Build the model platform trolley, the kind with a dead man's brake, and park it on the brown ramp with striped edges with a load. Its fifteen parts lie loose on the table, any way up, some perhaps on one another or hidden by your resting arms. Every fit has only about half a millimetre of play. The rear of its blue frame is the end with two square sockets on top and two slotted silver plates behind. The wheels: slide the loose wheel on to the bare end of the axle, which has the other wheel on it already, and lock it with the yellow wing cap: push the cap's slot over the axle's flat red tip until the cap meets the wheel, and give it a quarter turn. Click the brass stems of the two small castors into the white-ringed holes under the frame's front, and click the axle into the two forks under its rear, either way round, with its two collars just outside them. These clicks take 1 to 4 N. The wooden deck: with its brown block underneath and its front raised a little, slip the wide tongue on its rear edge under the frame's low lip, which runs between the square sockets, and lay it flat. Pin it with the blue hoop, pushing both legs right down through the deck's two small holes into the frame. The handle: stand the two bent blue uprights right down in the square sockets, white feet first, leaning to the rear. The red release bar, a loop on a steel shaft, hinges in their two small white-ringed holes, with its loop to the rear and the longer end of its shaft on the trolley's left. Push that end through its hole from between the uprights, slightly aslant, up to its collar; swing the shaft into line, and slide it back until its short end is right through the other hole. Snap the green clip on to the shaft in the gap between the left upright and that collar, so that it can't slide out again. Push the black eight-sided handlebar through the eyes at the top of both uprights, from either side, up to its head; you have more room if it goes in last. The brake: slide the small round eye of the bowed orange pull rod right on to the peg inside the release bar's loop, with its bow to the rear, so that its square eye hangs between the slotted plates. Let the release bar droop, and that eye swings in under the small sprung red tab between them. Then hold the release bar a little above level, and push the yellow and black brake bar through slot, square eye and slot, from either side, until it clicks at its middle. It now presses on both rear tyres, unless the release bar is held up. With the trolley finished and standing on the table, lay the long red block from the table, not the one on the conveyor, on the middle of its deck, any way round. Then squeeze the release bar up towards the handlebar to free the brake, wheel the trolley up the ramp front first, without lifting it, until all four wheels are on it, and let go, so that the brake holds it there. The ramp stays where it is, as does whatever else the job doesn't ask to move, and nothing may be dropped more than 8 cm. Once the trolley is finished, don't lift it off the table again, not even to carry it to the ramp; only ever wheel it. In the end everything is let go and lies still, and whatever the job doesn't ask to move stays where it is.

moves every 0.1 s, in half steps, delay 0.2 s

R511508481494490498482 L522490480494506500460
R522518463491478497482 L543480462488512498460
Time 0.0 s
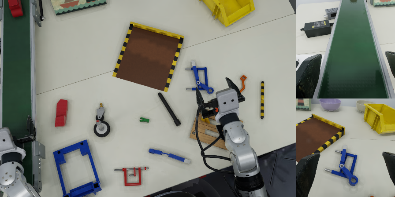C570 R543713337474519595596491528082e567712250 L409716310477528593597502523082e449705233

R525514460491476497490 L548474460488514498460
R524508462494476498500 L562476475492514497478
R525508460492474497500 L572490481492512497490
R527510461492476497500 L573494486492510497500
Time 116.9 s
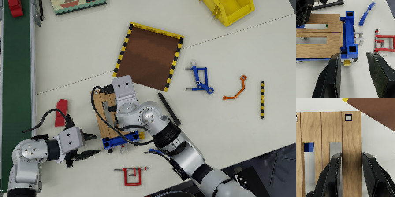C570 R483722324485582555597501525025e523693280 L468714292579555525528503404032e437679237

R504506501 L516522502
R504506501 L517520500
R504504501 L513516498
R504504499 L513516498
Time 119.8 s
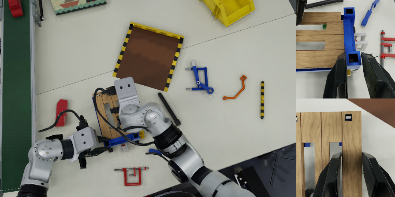C570 R484724323485583554597502525025e523695278 L474720294579556524527503404018e439682239

R498500489e488506485
R497502490496498501490e487500489 L496502501
R497506497492498499490 L495502502
R496510501490498499490 L495502502
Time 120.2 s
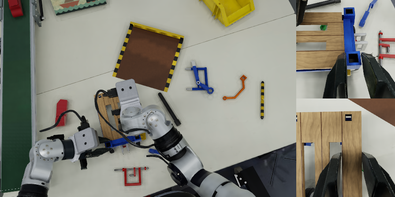C570 R485724321485583553597501525025e522695277 L475720293580555523526503403018e439682239

R496510501490498499490 L494502504
R496508499494498500490 L495502502
R497508497 L496502501
R497506497 L496502501
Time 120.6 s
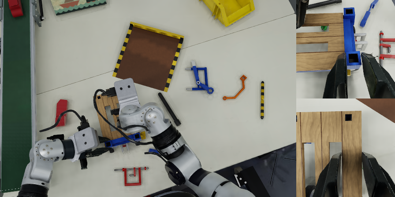C570 R485724321486585550597501526025e521694277 L475720294580555524527503404018e439682239

R499506496 L496502501
R499508496 L496502501
R499506496 L496502501
R499506496 L496502501
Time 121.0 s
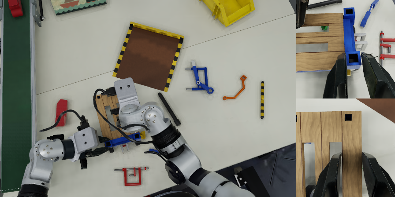C570 R485724322486585550597501526025e521694277 L475720294580555524527503404018e439682239

R499506496 L496502501
R499506496 L496502501
R502506494494500500490 L496502501
R505504493491502501490 L496502501
R505506493491502501490 L496502501
R504510495 L496502501
R503508497 L495502502
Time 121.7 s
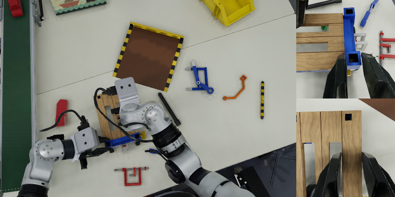C570 R485724321485587548597503525025e521693277 L475720293580555524526503404018e439682239

R503508497 L495502502
R503508497 L495502502
R503508497 L495502502
R504508495 L495502502
R504508495 L496502501
R503508497 L496502501
R503508497 L496502501
R503506499498500499514 L497502501499498502514
R503502499498500499509 L500500500500500500513
R503502499498500499506 L501498498500502500510
R505504498 L503494499
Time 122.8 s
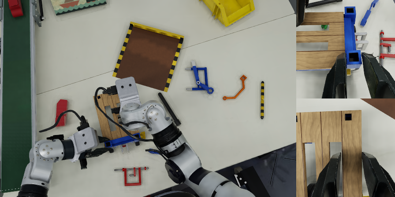C570 R484724321483587547597505525034e521693278 L474721294579556525528503404028e439682239

R505504498 L503494499
R504504499 L504494499
R504504499 L504494499
R504504499 L504494499
